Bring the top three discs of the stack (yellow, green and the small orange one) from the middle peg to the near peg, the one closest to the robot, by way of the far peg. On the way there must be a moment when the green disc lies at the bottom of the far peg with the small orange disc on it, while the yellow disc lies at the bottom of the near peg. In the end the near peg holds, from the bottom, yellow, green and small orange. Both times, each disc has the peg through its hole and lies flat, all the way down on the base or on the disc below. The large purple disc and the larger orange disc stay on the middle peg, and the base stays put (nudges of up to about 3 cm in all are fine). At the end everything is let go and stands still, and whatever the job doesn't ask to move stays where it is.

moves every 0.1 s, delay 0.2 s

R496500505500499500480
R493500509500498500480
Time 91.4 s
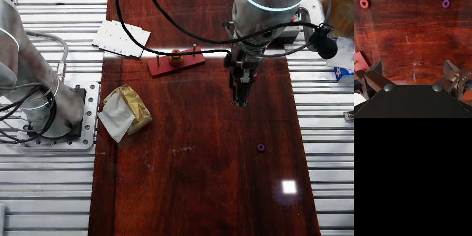C568 R537671337499600499500501600095e431520332

R490500513500497500481
R490500514500496500500
R490500514500496499500
R490500513500496499500
R489500513500496500500
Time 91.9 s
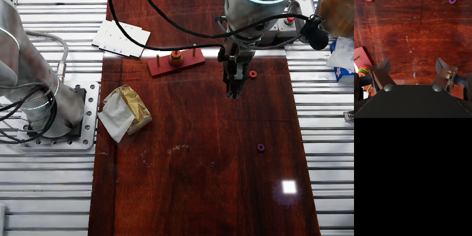C568 R533672341499600499496501600075e429520332

R493500509
R493500510500498500490
R491501511500497500490
R490502513501496500491
R490502514501497500500
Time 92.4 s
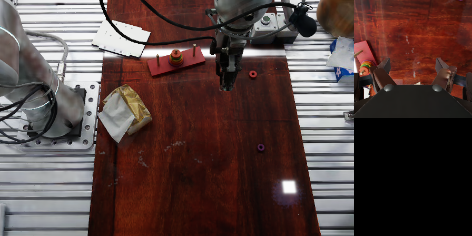C568 R529672346499600499492501600069e425519332

R490501513500497500500
R490501514500496499500
R490501513500496499500
R491501509
R492502509500498500490
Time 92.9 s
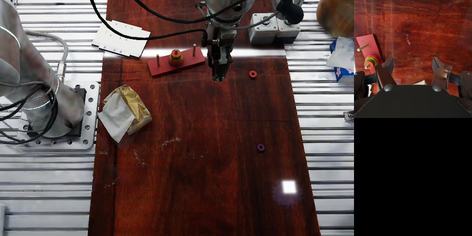C568 R525673352499600499486501599064e423519332

R492503511500497500490
R490503513500497500490
R490503513500497500500
R490503513501496500500
R490504513501496500500
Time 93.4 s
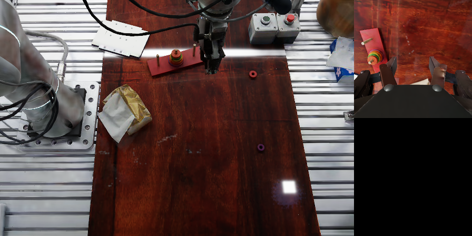C568 R521674356499600499482501598054e421519331

R490504512500497500500
R492502509
R493503509500497499490
R493504510500497499490
R489506511500496500491
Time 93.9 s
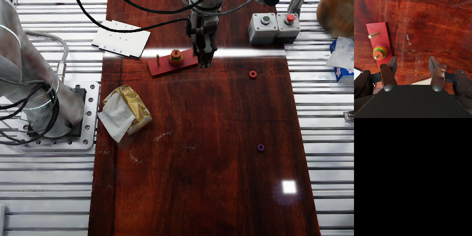C568 R517676361499600500478500598054e419519331

R489506512500496500500
R489506512500496500500
R489506512500497500500
R490506512500497500500
R493504509
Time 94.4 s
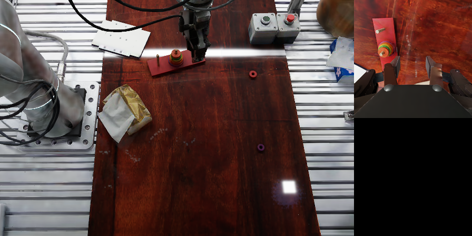C568 R513678366500600500472500596044e419519331

R493505508
R492508509
R490510510
R489511510
R490510510
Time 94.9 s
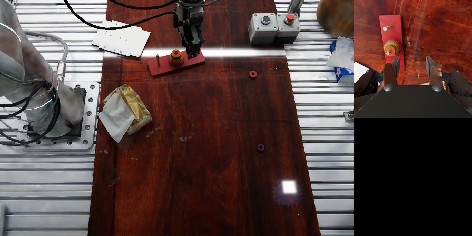C568 R509681371501600500471500596044e419519332

R490510509
R491509509
R492508507
R493508506
R494508505
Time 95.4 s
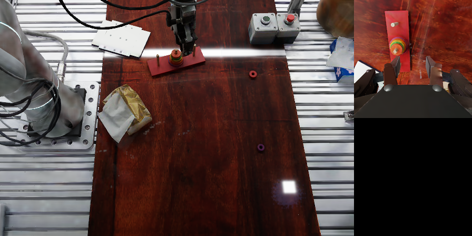C568 R506685376500600500471500596044e422519333

R494508505
R494508504
R495507504
R495507503
R496506503
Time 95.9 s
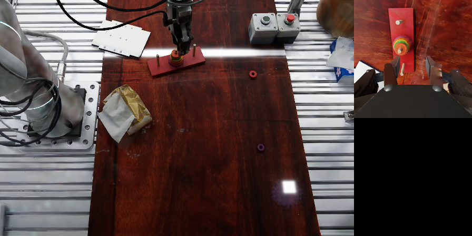C568 R504688378500600500470500596044e424519334

R496506503
R496505503
R496505503
R497504502
R497504502
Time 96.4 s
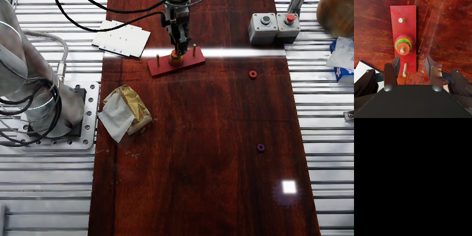C568 R502690379500600500470500596044e426519335

R498503502
R498503502
R498503502
R497503502
R497503501
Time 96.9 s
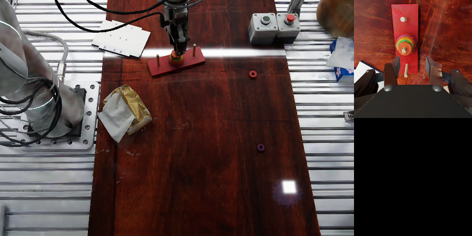C568 R502692380500600500470500595044e427520335

R498503502e505501496
R498503502e505501496
R497503503
R498502503
R499502502
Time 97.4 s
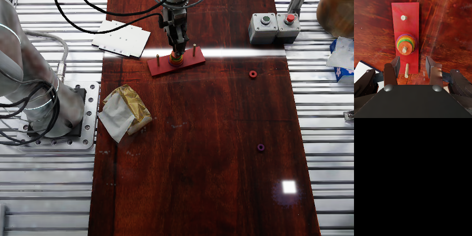C568 R501693381500600500470500595044e429520335

R499502502
R498502501
R498502501
R499501500
hold
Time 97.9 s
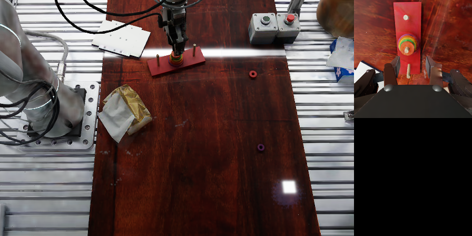C568 R500693381500600500470500595044e430520335

hold
R500501501500500500490
R501501502500500500490
R501501503500499500491
R501500503
R502500503
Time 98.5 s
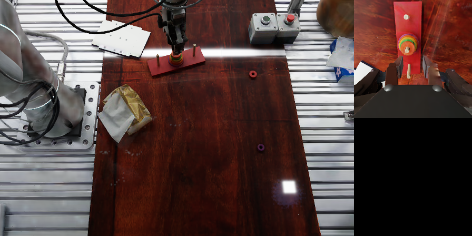C568 R500694382500600500470500595033e430520335

R502500503500500500492
R502501503500500500492
R502501503500500500493
R502501503
R502500502
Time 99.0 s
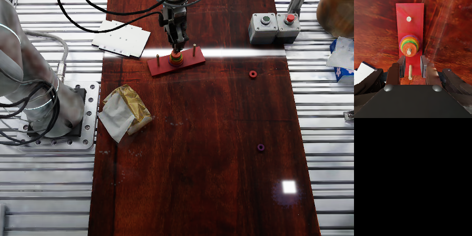C568 R501694383500600500469500595025e431520335

R501501501
R501502500
R500503499
R499503499
R499503499
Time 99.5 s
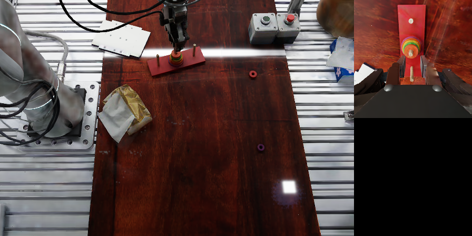C568 R501695384500600500469500595025e432520336

R500502499
R500503499
R500503499
R499504499
R500503499
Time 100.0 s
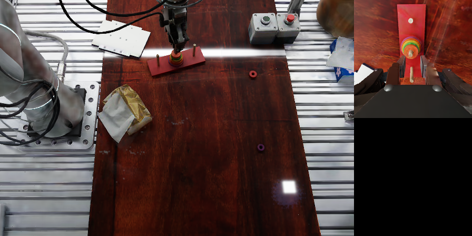C568 R501696384500600500469500595025e433521336

R500503499
R500503499
R500504499
R500504499
R499504499e506501496
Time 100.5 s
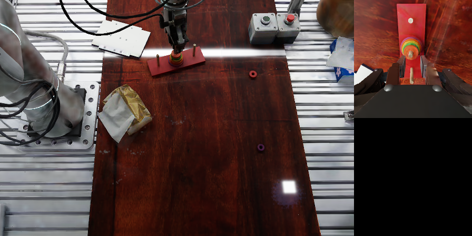C568 R501697384500600500469500595025e435521336

R499503499e505501496
R498503500
R500503501
R500504500
R499504499
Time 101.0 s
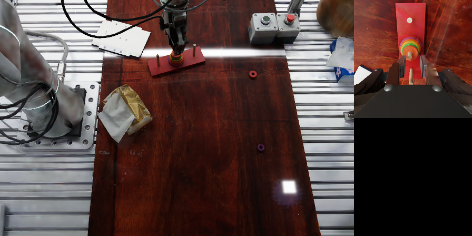C568 R501698383500600500469500595025e437521336

R499504499
R500503499
R500503499
R500503499
R500504499
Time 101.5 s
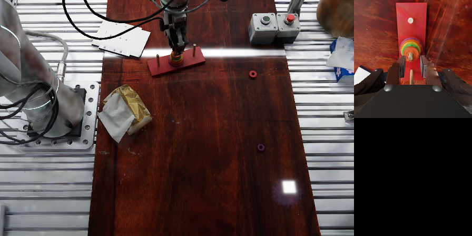C568 R501699384500600500469500595025e438522336

R500504499
R499504499
R499503499
R500503499
R500503499
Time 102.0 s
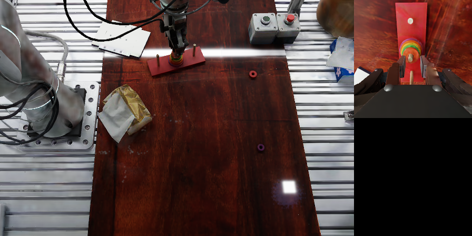C568 R501701384500600500469500595025e440522337

R500504499
R500504499
R500504499
R500503499
R499503499
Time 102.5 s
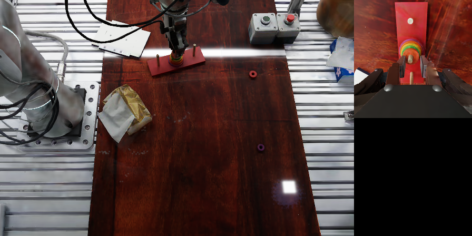C568 R501702384500600500469500595025e441523337

R499503499
R500504499
R500504499e506502497
R500504499e506502496
R499504499
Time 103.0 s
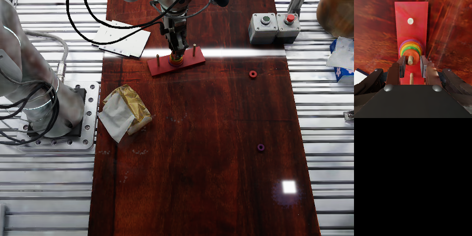C568 R501703384500600500469500595025e443523338

R499503500
R499503500
R500500500
R500500500
R500499500
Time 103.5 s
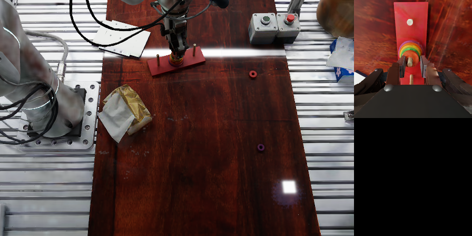C568 R501704384500600500469500595025e445524337

hold
hold
hold
R501499502500500500519
R501499503500500500519
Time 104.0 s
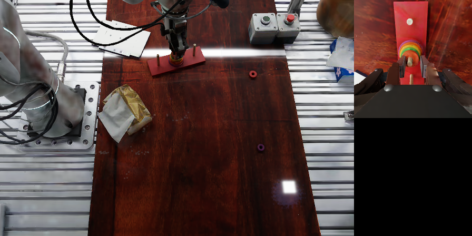C568 R501704384500600500470500595025e445524337

R501498505500500499517
R500499505
R501499504
hold
hold
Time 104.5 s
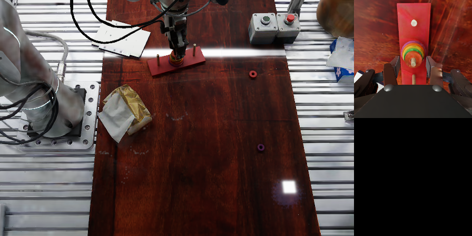C568 R501704385500600500469500595045e444524337

R501501500
R500502500
R500503500
R499504499
R499504499
R499504499
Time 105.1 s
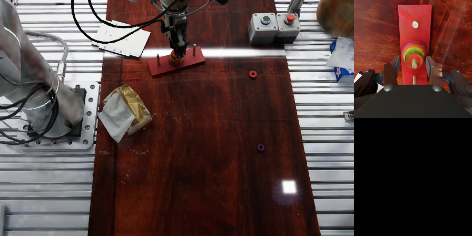C568 R502704386501600500469500595045e445524338

R499504499
R499504499
R499504499
R500502499
R500500499
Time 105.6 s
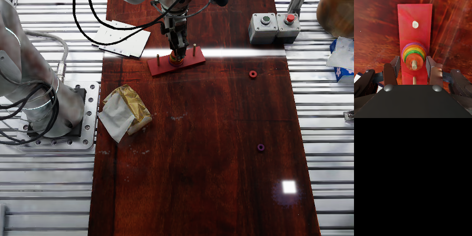C568 R502706386501600500469500595045e446524338

R500499500501500501460
R500499500501500500460e502501495
R501500501500500500460
R498501501500500500470
R499501501500500500470
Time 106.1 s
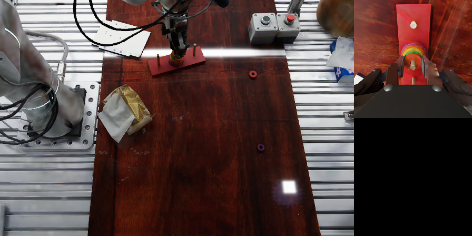C568 R502705385501600500470500595029e447524338

R499500500500500500470
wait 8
R501496501
R502492502
R504488503
R505486504
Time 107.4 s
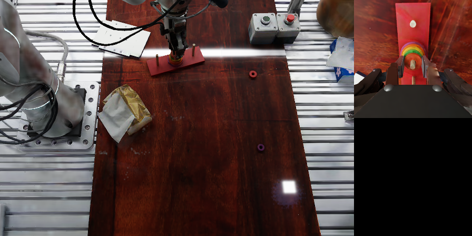C568 R501705385500600500470500595030e446524337

R504486503
R504486504
R503487503
R503487503
R502487502
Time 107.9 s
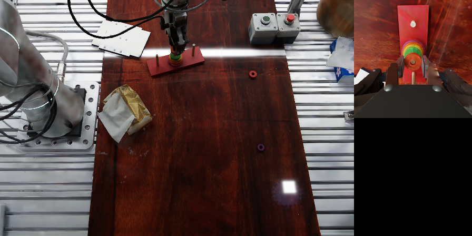C568 R501700385500600500470500595030e440522335

R501487502
R496492500
R491496499
R487500496
R487500495
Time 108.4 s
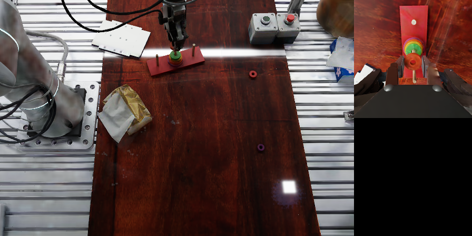C568 R500695385500600500470500595030e434521333

R488500495
R492500497
R493500498
R492500498
R492500497
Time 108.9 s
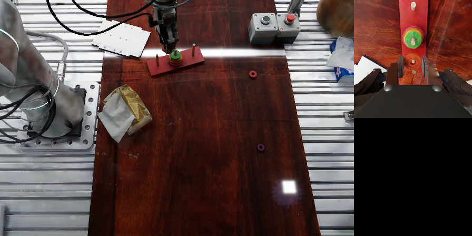C568 R494695383500600500470500595030e429520333

R493500497
R494500498
R494500499
R495500499
R495500499
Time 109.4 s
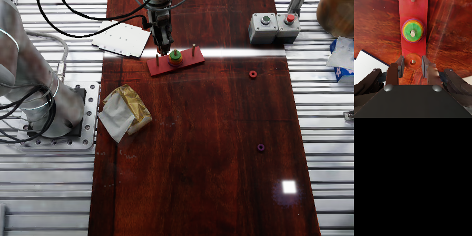C568 R491695382500600500470500595030e426520332

R496500499
R496500499
R497500499
R498500499
R499501500
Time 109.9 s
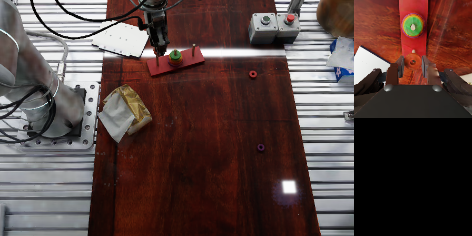C568 R488696381500600500470500595030e425519332

R500502500
R500503500
R499503500
R499504499
R500504499
